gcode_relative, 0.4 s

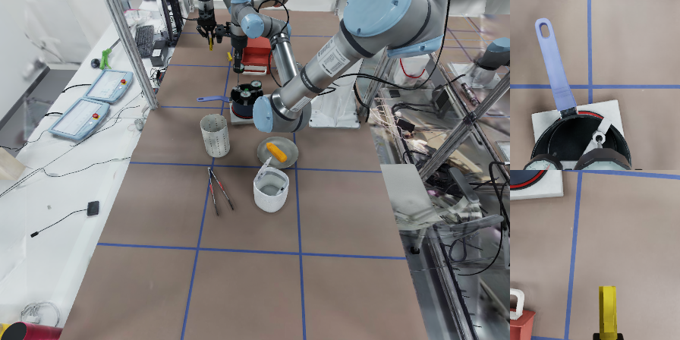R 668 -273 239, 1 0 -100, 99 10 1, 15. L 497 -10 266, 10 -5 -99, -1 -100 5, 56. Camera 369 1119 1017, 3 -57 -82, -100 -4 0

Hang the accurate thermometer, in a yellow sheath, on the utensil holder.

T1 G91 G1 X-2.2 Y0.4 Z-1.1 A1.3 B0.0 C-0.2 S0.3
T2 G91 G1 X0.7 Y-0.5 Z3.2 A-0.2 B-0.2 C-0.4 S16.5
